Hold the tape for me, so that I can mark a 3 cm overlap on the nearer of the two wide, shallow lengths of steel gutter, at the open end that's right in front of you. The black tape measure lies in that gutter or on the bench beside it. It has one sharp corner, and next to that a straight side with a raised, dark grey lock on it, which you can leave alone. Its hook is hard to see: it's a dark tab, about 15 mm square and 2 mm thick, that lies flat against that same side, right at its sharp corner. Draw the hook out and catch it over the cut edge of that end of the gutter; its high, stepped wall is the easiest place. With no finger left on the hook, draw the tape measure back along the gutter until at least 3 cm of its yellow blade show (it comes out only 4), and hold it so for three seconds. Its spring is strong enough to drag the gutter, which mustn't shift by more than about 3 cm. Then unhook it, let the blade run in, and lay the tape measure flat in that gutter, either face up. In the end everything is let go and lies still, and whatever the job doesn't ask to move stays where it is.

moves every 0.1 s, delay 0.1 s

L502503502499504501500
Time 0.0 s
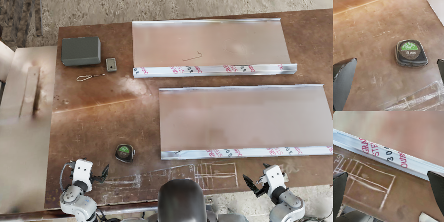C568 R581735287461558571590506544082e585729223 L441735293522559578596501471082e442734231

L504506503498508503500
L508513507497518506500
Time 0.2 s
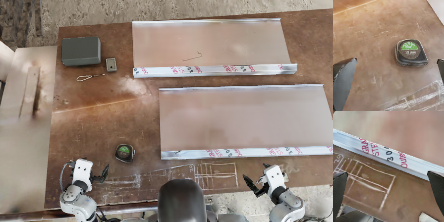C568 R581735287461558571590506544082e585729223 L441735294523560577595502470082e442734231

L511517510496525509500
L513521513494531511500e489484499
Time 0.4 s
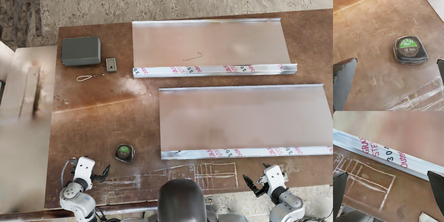C568 R581735287461558571590506544082e585729223 L442738295529562573591505460082e442734231

L515523513494533512500e486478503
L516524514494534511500
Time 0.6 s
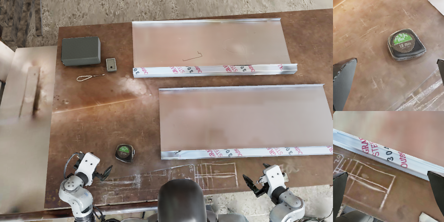C568 R581735287461558571590506544082e585729223 L445742297537568563581509442082e440731232

L517524514495533510500
L515524513494533511500
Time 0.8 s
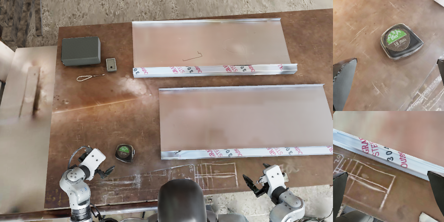C568 R581735287461558571590506544082e585729223 L447746299544573553567512427082e438727234

L514526511493533511500e493481528
L512528510493533512500e496482533
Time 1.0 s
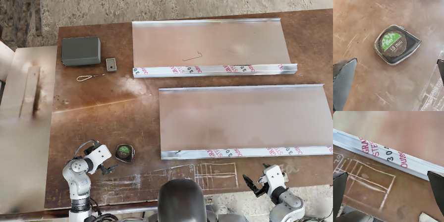C568 R581735287461558571590506544082e585729223 L450750302549577541550514414082e437725239

L513529509492533511500
L514529509492533511500
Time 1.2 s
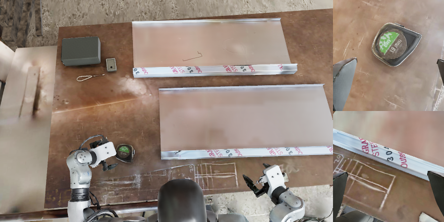C568 R581735287461558571590506544082e585729223 L453754304550582528531514406082e437722245

L509530507492533514500
L507529506492532514500
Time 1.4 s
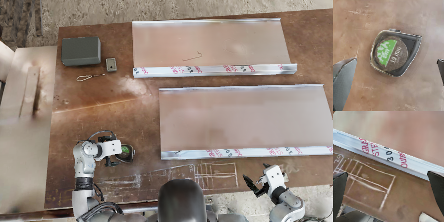C568 R581735287461558571590506544082e585729223 L457760307549586512505511401082e440722255

L506527506492531513500
L503521503493523510500
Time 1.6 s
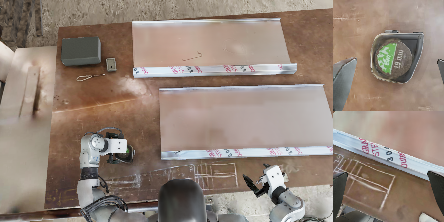C568 R581735287461558571590506544082e585729223 L458763309544590503489509401082e442721261

L501517500495516508500
L499508499497508504500
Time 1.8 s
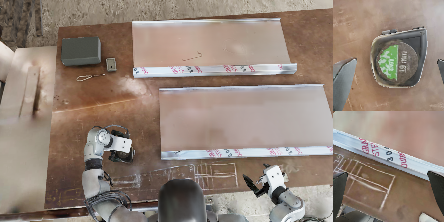C568 R581735287461558571590506544082e585729223 L459767309538592493475503403082e446720267

L500501502500504502500
L499497503
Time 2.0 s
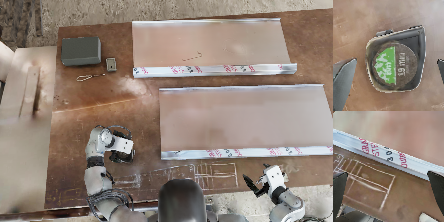C568 R581735287461558571590506544082e585729223 L459769308536593489471500404082e447719269

L502495504
L502494505
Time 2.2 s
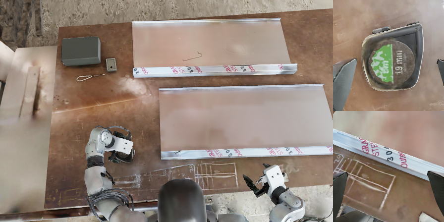C568 R581735287461558571590506544082e585729223 L458769308535593488470499404082e447719269

L502494505
L502495504
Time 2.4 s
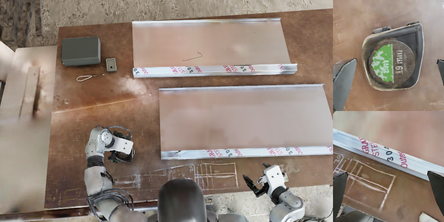C568 R581735287461558571590506544082e585729223 L459769308535593489470500405082e447719269

L501498502
L501498502
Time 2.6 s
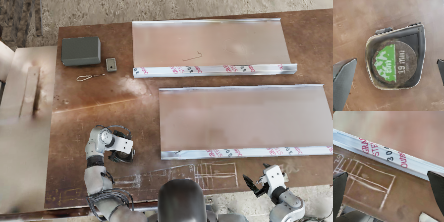C568 R581735287461558571590506544082e585729223 L459768308535593489470500405082e447719269

L500498501
L500499501
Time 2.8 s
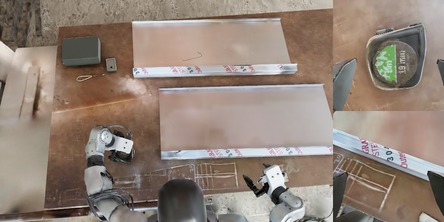C568 R581735287461558571590506544082e585729223 L459768309535593490470501405082e447719269

hold
hold
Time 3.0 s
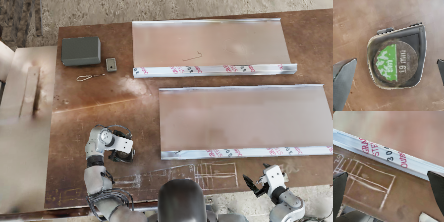C568 R581735287461558571590506544082e585729223 L459768309535593490470501405082e447719269

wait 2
L500505500
L501509499500499500500
L501516498
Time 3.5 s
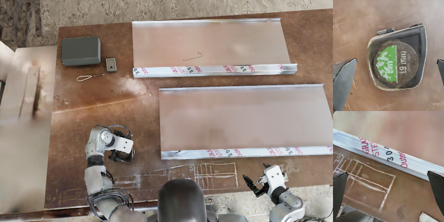C568 R581735287461558571590506544082e585729223 L459769309536593490470501405082e448719269

L501520497
L500518497499499501500
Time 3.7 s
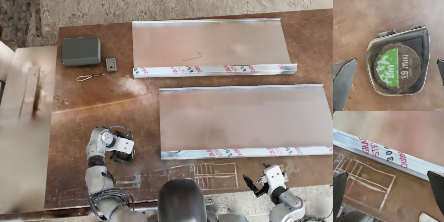C568 R581735287461558571590506544082e585729223 L460771309537592491471502404082e448720269

L499516496
L500514497
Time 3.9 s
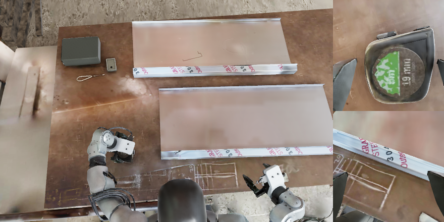C568 R581735287461558571590506544082e585729223 L460774309537593491471502404082e449721270

L500513497
L499511497
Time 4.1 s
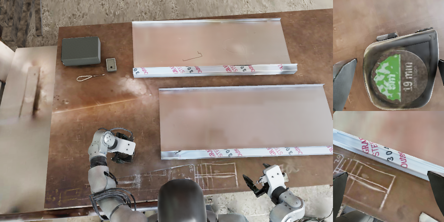C568 R581735287461558571590506544082e585729223 L461776309537592491472502404082e450722270

L499510497
L499507497e500497501
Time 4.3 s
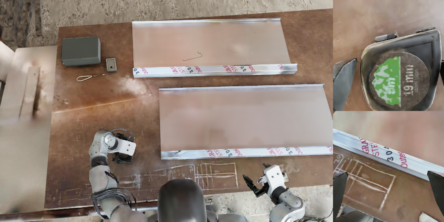C568 R581735287461558571590506544082e585729223 L461777309537592491472502404082e451722271

L499507497e500497501
L500507497
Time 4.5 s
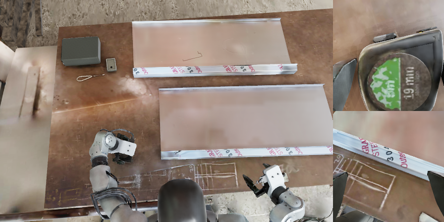C568 R581735287461558571590506544082e585729223 L461778308536593491471501404082e451722271

L501508497
L500505498
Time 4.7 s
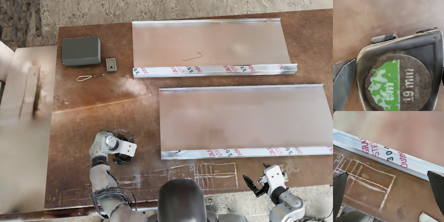C568 R581735287461558571590506544082e585729223 L461779308536593490471501404082e451722271

L500503498
L499502498500500500460
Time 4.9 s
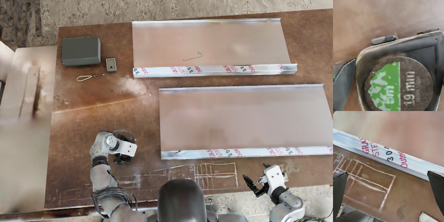C568 R581735287461558571590506544082e585729223 L461780308536593490471501404082e451722271

L499502498499500500460
L499502498499500501460
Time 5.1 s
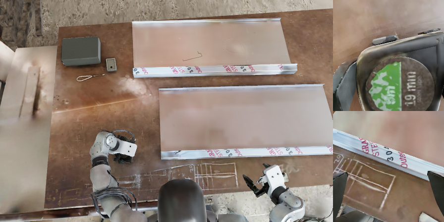C568 R581735287461558571590506544082e585729223 L462780308536593491471502404073e451722271

L499502498499500501460
L499502498499500501460
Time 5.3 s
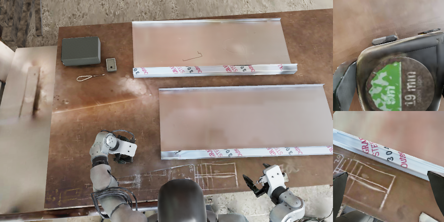C568 R581735287461558571590506544082e585729223 L461780308536593491471502404073e451722271

L499502498
L499502498
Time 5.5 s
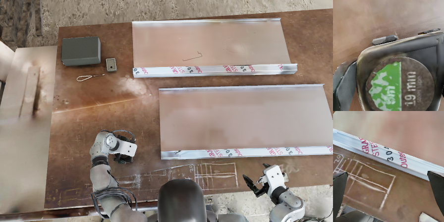C568 R581735287461558571590506544082e585729223 L461780308536593491471502404073e451722271

hold
hold
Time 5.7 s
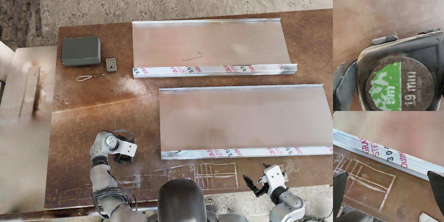C568 R581735287461558571590506544082e585729223 L461780308536593491471502404073e451722271

hold
L500497499500497500490
L500494499500494499490
L502490500500485497490
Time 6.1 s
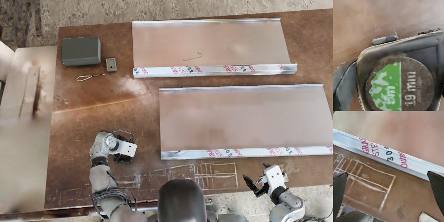C568 R581735287461558571590506544082e585729223 L461780308536593491473501404073e450722270

L505487504502477494490
Re502493493 L508485507504470491490
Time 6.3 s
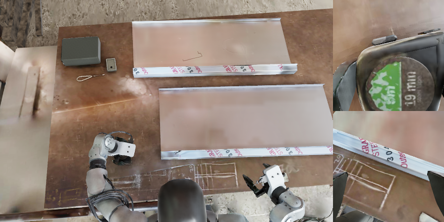C568 R581735287461558571590506544082e585729223 L460779306537593494487499401073e445721265

Re503491491 L512484511506467488490
L511484512506466488490
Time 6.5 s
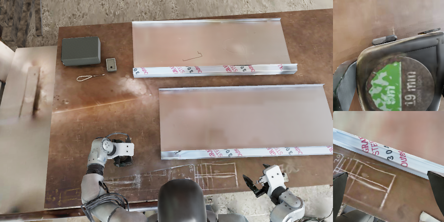C568 R581735286461559571590506544082e585728222 L461778306541591501502500400073e443721262

R500498502 L510483512506465488490
L508483512507465489490
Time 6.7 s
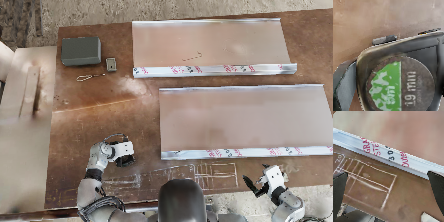C568 R581735287460558571589507544082e585727221 L462778307545588512524501403073e440720257

L508483512507465489490
Re502491492 L510483513506465492490
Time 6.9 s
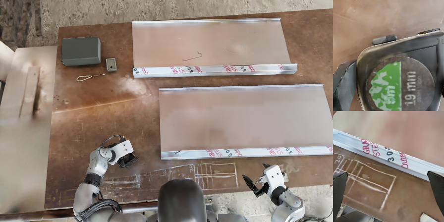C568 R581735287461558571589506544082e585727221 L463777307546586523545500410073e438720253

Re502490491 L511484514506464495490
R498499500 L511486512505464498490
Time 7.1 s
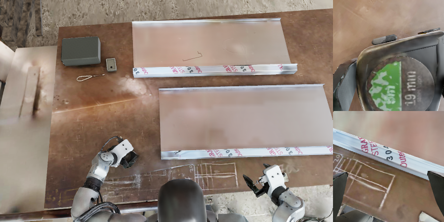C568 R581735287461559571590506544082e586726220 L465776309543583535563500423073e437720250

R499498501 L511488511504464499490
L512488510503465499490
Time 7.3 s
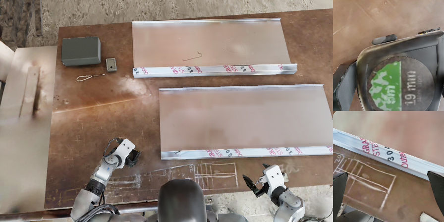C568 R581735287461558571589506544082e586725219 L466776310534583545579501439073e437722249

L510488509503465500490e519536501
L508491508500465501490e527540506
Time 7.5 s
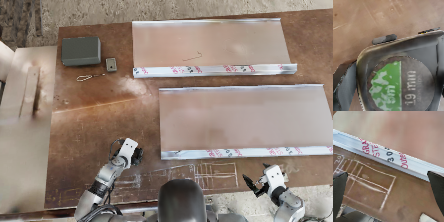C568 R581735287461558571589506544082e586725219 L469775311523583551591501458073e440727249

L505492508498465501490
L501495508494465502490
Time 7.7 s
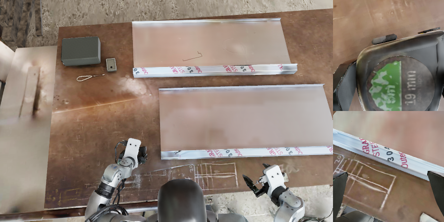C568 R581735287461558571590506544082e586725219 L472775312512583554598500478073e445735250

L504500505490465500490
Re501495495 L505504504488466499490
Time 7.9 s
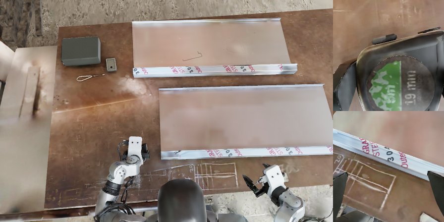C568 R581735287461558571590506544082e586724219 L473776313500586551600500499073e452740253

Re501495495 L505506503487466498490
L502507502490474499490
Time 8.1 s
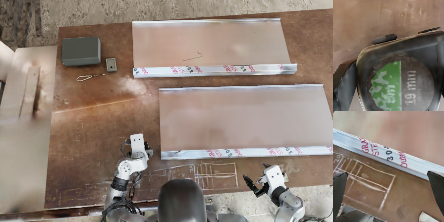C568 R581735286461559571590506544082e586724218 L475777314489591541597500524073e459743257

L502508502493481499490
L498505502498490501490e513504503
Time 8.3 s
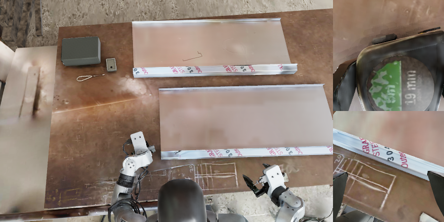C568 R581735287461558571589506544082e586723218 L476780313486593533593501536073e463743259

L499502504501496501490e509503501
L496501502501499501514
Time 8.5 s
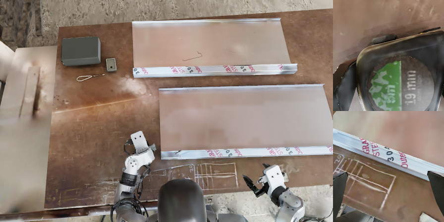C568 R581735287461558571590506544082e586723218 L476780314485593533592501538073e464744259

L496501500500499501510
L497501500500499501508
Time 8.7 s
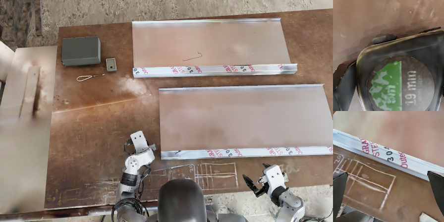C568 R581735287461558571590506544082e586723218 L476780314485593533592502539077e465744259

L498498501
L499498502
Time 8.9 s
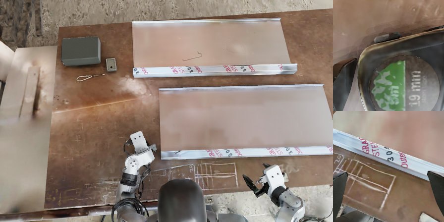C568 R581735287461558571590506544082e586723218 L476781314484593532592502539081e465744259

L499497502
L500497502
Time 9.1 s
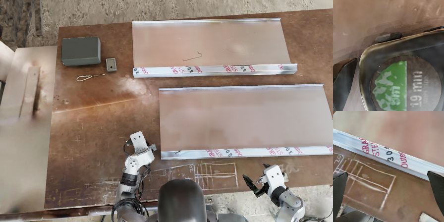C568 R581735287461558571590506544082e586723218 L475781314484593532592503539081e465744259

R492503501 L500492503503500501500
R484505503 L499487503505500502500
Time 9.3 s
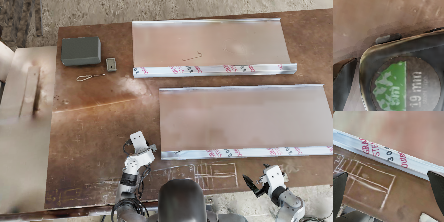C568 R581735287461558571590506544082e586723218 L475780314484593533592502539081e465744259

R463512507498500499500 L497477506508501503500
R448518509497501499500 L495470508510502504500
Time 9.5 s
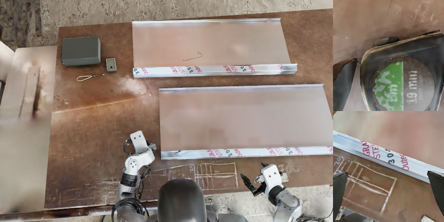C568 R578735288462558572590504543082e586725220 L475778315482592536592502539081e465744259

R436525508495501498500e503512535 L486472515510509503500
R428529504492499499500 L480476522509516502500
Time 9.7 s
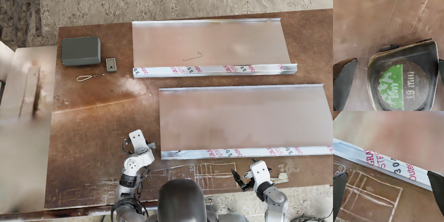C568 R570737292466557574592502540082e587728226 L473772317480589542593503538081e463743259

R422528504492497500500 L472485528506524500500
R421527505492499502500 L470493530504529499500
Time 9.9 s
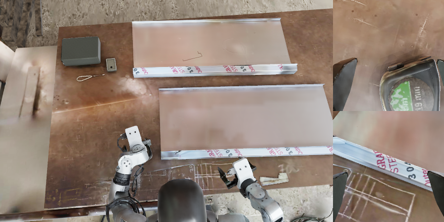C568 R555742295467561572591499542082e589727234 L468767323487585552597501523081e456738262

R424527507493502503500e490506568 L464497530503530500500
R426531504491502501500e468521570 L463500529502530501500
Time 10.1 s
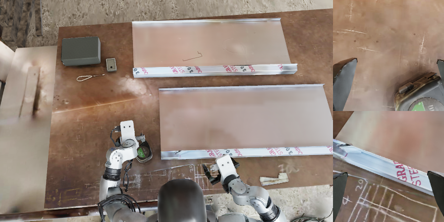C568 R545744298467560573591501541082e589727242 L464765328495583556600501509081e452733263

R430535503491502498500 L462501528501529501500
R431535503492500495500 L461502527502528502500
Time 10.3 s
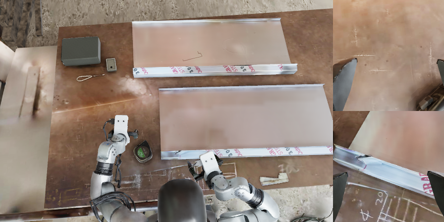C568 R531748300467562571592505539082e583730255 L459764334506581558599500489081e448725266

R434533506495500493500 L466504519501522502500
R435528510497501493500 L471505511500515503500
